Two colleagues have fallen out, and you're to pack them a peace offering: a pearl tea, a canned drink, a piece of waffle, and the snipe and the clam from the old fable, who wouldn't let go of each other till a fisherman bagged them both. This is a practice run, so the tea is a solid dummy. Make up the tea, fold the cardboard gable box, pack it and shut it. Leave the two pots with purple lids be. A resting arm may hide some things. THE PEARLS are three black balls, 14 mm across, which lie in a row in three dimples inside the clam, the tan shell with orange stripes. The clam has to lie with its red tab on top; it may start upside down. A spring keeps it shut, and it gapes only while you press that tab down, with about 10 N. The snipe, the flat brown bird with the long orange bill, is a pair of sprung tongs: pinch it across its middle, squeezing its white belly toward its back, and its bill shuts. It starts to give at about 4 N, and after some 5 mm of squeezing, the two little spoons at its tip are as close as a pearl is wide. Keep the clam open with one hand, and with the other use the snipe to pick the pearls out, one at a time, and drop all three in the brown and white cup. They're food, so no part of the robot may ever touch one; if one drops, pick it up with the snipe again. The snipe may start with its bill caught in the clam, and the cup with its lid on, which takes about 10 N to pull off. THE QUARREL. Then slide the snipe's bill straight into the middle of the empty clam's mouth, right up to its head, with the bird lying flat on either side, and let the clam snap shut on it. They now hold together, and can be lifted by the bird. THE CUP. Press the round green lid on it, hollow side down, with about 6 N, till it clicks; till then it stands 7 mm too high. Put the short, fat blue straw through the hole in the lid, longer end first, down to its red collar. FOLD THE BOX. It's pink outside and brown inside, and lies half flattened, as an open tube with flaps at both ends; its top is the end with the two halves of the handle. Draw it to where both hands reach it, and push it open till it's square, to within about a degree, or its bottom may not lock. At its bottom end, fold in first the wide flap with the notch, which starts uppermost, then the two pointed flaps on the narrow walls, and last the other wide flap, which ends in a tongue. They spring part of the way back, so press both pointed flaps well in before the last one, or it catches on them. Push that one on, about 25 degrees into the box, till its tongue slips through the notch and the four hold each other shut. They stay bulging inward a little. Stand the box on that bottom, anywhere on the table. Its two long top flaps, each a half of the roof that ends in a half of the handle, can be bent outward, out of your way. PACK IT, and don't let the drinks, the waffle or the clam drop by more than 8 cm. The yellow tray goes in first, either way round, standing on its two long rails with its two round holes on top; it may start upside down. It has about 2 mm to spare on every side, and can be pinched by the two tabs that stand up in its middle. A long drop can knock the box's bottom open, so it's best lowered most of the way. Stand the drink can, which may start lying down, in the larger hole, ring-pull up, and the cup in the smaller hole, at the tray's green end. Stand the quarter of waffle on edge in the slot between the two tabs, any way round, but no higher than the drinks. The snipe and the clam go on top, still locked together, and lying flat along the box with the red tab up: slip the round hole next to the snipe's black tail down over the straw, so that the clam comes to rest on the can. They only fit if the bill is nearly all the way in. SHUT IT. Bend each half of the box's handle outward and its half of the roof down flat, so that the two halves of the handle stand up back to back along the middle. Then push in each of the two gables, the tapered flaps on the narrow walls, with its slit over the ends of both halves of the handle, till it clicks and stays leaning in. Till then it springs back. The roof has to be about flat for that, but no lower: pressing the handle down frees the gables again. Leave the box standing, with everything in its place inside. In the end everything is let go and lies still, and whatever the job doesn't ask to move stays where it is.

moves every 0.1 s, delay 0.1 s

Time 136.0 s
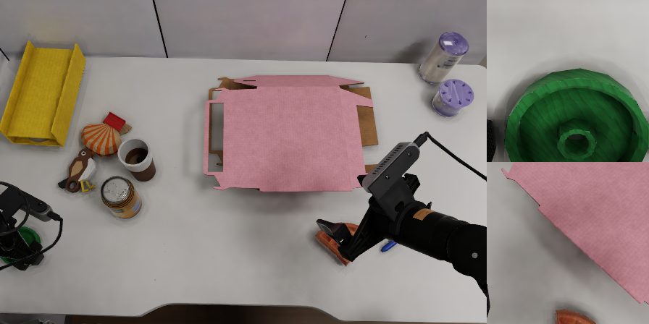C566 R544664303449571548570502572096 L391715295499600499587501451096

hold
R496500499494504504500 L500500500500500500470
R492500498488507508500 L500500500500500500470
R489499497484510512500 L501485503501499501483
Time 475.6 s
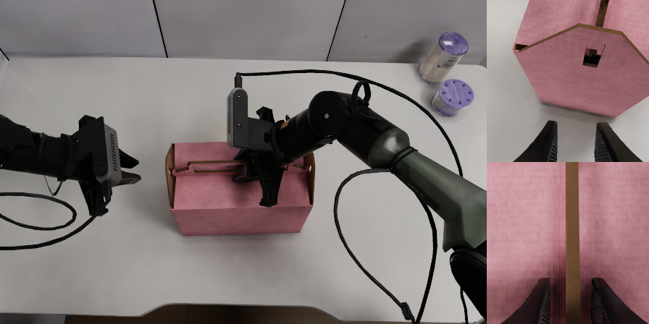C566 R502669320443582498497501600023 L458666317562577517526501403022

R503458501502500501500
R506449501503500503500
R520451504506501505500
R534456509509501506500
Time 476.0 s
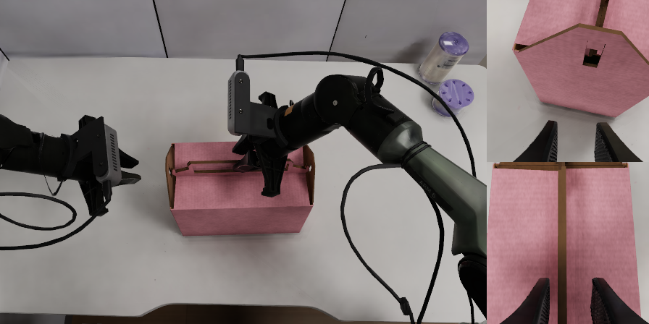C566 R503658321442581500498499600023 L458666317562577517526501403022

R543474510508502504500
R544489507505501503500
R540500503502501502500
R539505500
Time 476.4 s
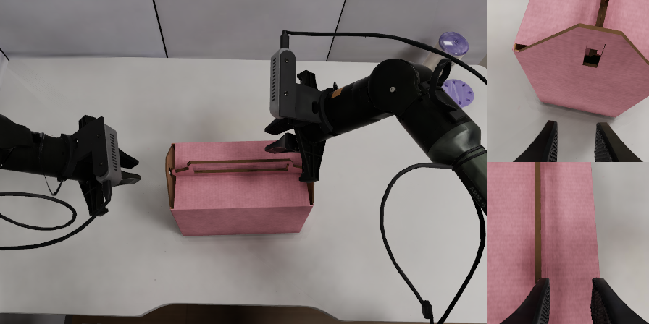C566 R517650325440579509501490600023 L458666317562577517526501403022

R540507499500501502500
R539508497
R538510495499501503500
R536512493499501503500
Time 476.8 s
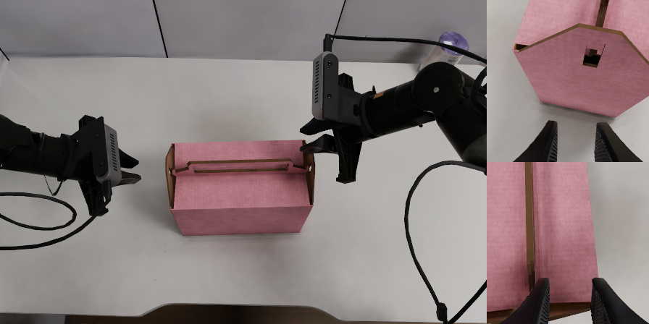C566 R531654326440579511504490599023 L458666317562577517526501403022

R532512492499501503500
R521507492499501503500
R514509491497500503500
R509510491496500503500
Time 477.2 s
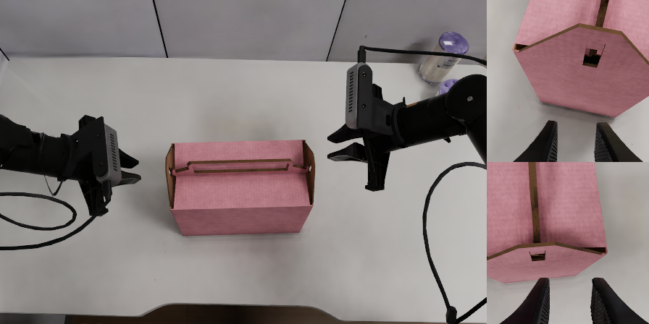C566 R542658325439578511507491599023 L458666317562577517526501403022

R507512490495500503500
R505511491495499503500
R503510492495499503500
R502510493495499502500
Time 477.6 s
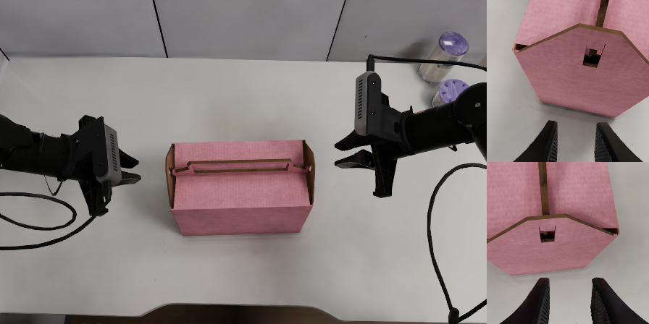C566 R545662323438578509507495600023 L458666317562577517526501403022

R502510493495500502500
R502509493495500502500
R502509493496500502500
R501507494496499502500
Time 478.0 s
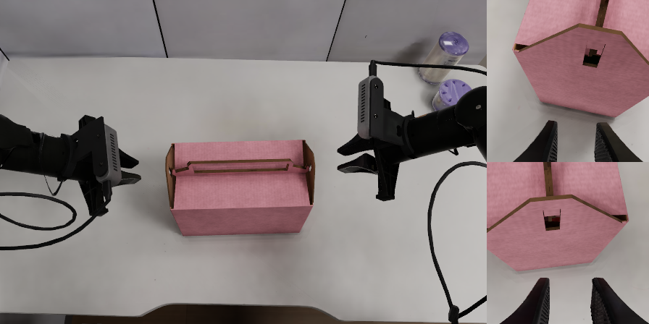C566 R546664323438578507508498600023 L458666317562577517526501403022

R499505495497499502500
R498503495497499502500
R497501495498499502500
R497501495498499502500
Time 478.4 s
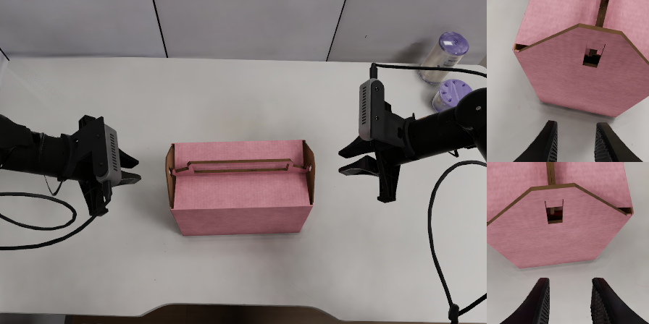C566 R547666322438578506508499600023 L458666317562577517526501403022

R497501496498499502500
R497501495498500502500
R497501495498500502500
R497501496498499502500
R497500497498499502500
R497500497498500502500
R497500497498500502500
R497500497
R497500497
R497500497
R497500497
R497500497
R498500497
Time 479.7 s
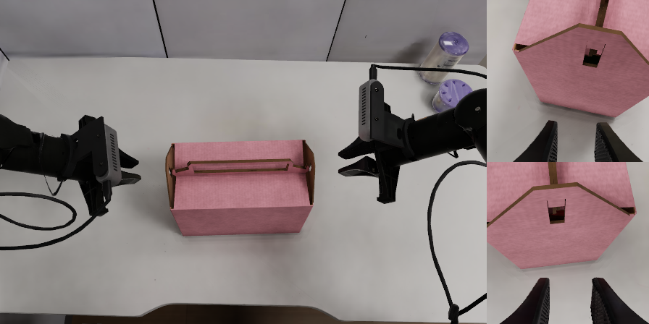C566 R547666322437578505508500600023 L458666317562577517526501403022

R499500497
R499501498
R500501498
hold
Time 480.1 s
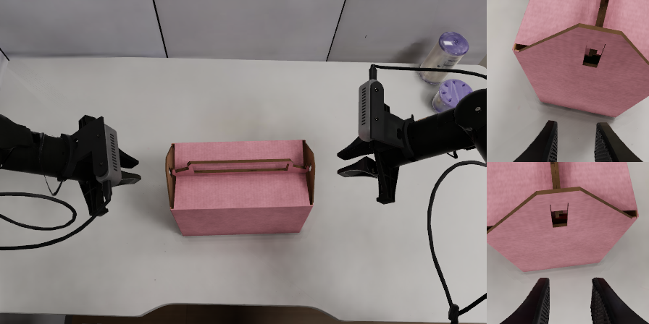C566 R546666321437577504508501600023 L458666317562577517526501403022

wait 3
R488501499 L512501501
R475501498500499501500 L525502501500499501500
R470499499 L530500502
R471498501 L529498504
R477498503 L523496504
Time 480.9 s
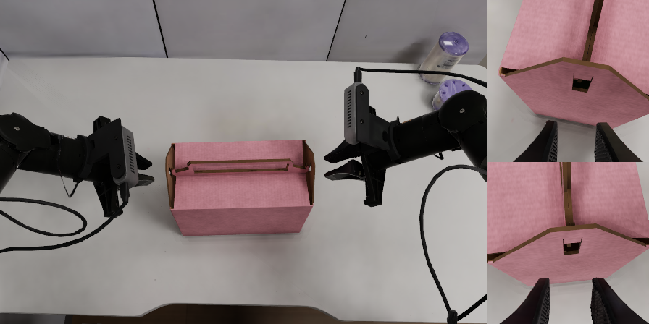C566 R540666320436577502506502600023 L464667317561578516525500403022

R481497504 L519495505
R485498505 L516495507
R486498506 L515496508
R487500506 L514498508
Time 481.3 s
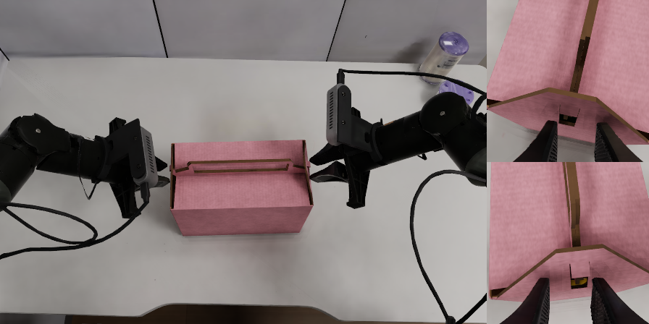C566 R534666319436577501506504600023 L470666316561578515525499403022

R487501506 L513500507
R490500506 L509501507
R494499506 L506501507
R505499506502500500507 L494501506500498500509
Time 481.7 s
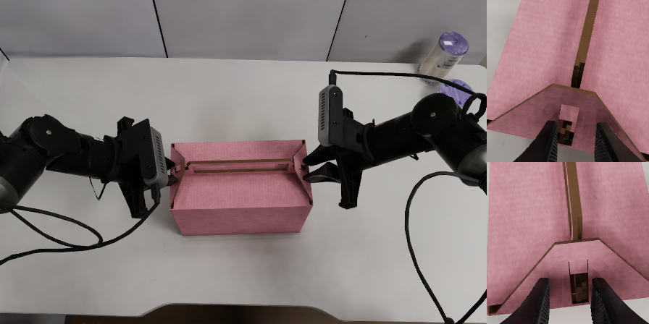C566 R532667319436577501506503600023 L473666316561578516525501403022

R515499506502500500507 L483501505500498499509
R523499506502500500510 L475502504500499500511
R528499504501500500507 L472502500500500500507
R519499502 L482501498
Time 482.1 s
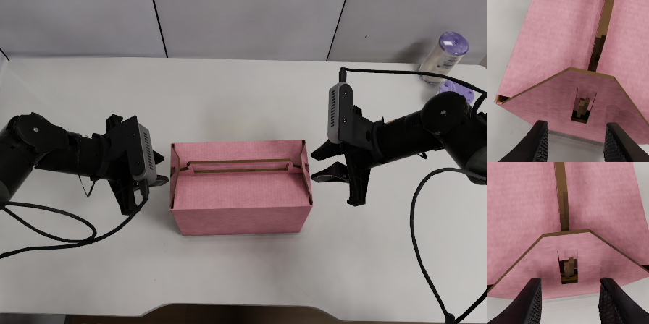C566 R536667321436577503507502600034 L468667318560578518527501404034

R518499501501499499508 L483501498500501499508
R517499500501499499508 L483500498500501500508
R518499500 L483500498
R514499500 L489500498
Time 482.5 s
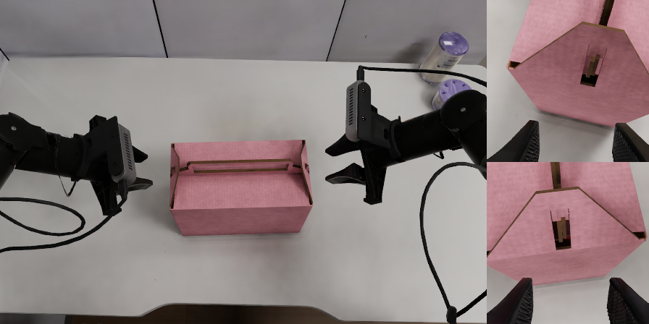C566 R542667321435576503508503600043 L461667318561578518527500404043

R512499500502498499507 L491501498500501500507
R511499500502498499507 L491501498500501500507
R511499500 L491501498
R511499501 L491501498
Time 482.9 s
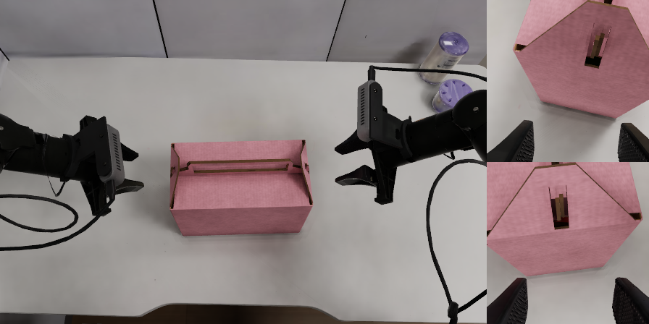C566 R545667321435576503508503600050 L458667318561577518527500404049

R511499501 L491501498
R511499501 L491501498
R509499501 L493501499
R506499501 L496501499
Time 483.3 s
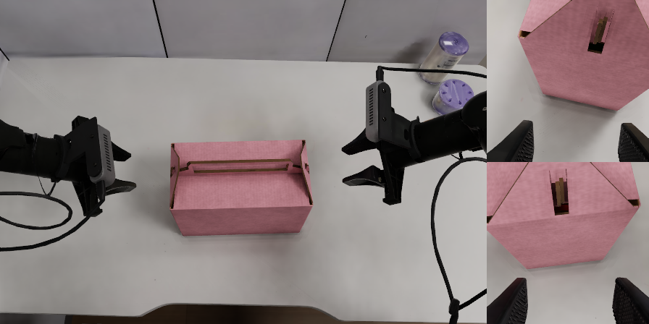C566 R549666321435576503508503600050 L455667317561577518527501404050

R504499501
R502499502
R502499502
R502499502
R502499502
R502499502
R502499502
R502499501
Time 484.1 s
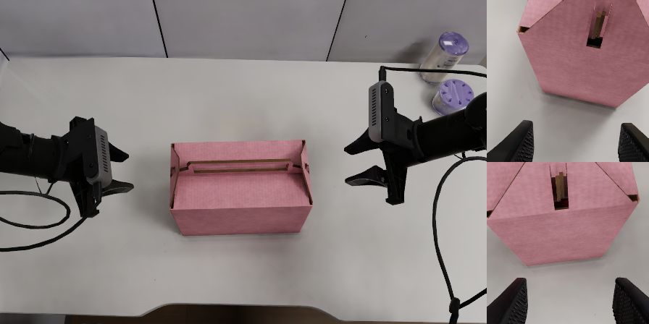C566 R550666321435576503507502600050 L454667317561577517527501404050

hold
hold
hold
hold
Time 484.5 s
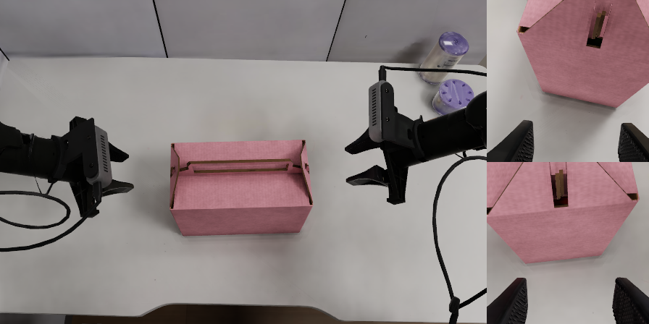C566 R550666321436576503507502600050 L454667317561577517527501404050

hold
hold
hold
hold
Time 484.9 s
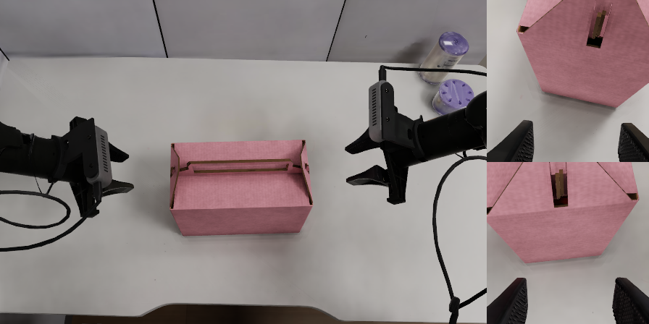C566 R550666321436577503506502600050 L454667317561577517527500404050

hold
hold
hold
hold
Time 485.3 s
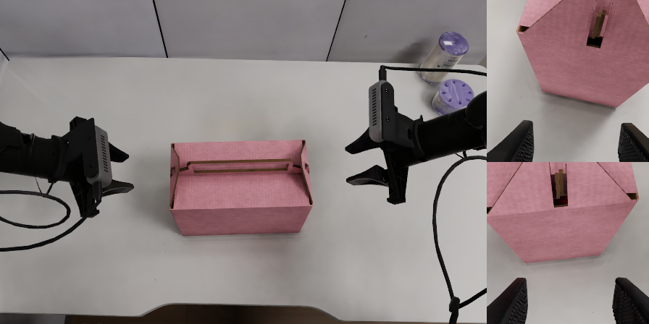C566 R550666321436577503506502600050 L454667317561577517527500404050

hold
hold
hold
hold
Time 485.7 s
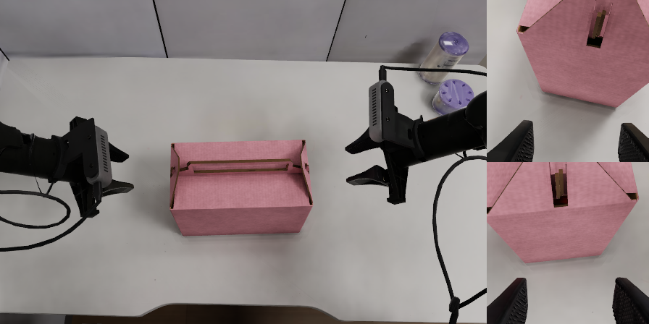C566 R550666321436577503506502600050 L454667317561577517527500404050

done
